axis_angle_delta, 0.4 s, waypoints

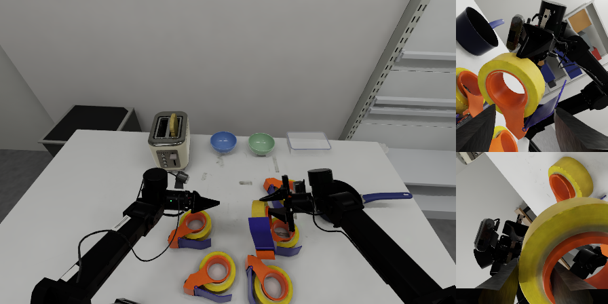R 289 -66 210, 8 94 -32, -63 -20 -75, 27. L 276 81 229, 4 -99 -10, -53 -10 84, 50. Camera -65 38 802, 70 2 -72, 4 -100 2

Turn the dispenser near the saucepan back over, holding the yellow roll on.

right position: -0.4 3.6 3.5; rotation: 0.95 -0.15 0.26 13.3; gripper: 0.0
left position: 0.2 -0.6 -2.8; rotation: -0.72 0.49 -0.50 6.2; gripper: 4.9
